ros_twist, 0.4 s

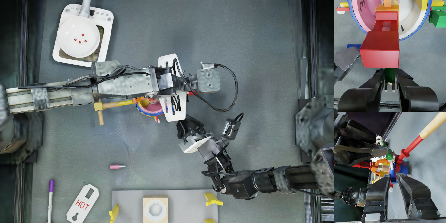R 43 -23 86, 81 53 -23, 6 -48 -87, 10. L 99 -32 116, 3 -35 -93, 99 14 -2, 13. Camera 0 7 849, 7 0 -100, 0 -100 0

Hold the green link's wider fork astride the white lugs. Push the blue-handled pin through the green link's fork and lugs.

right_twist: {linear: {x: 0.015, y: 0.000, z: 0.002}, angular: {x: 0.00, y: 0.00, z: 0.00}}
right_gripper: {position: 0.000}
left_twist: {linear: {x: 0.000, y: -0.002, z: 0.003}, angular: {x: 0.00, y: 0.00, z: 0.01}}
left_gripper: {position: 0.000}
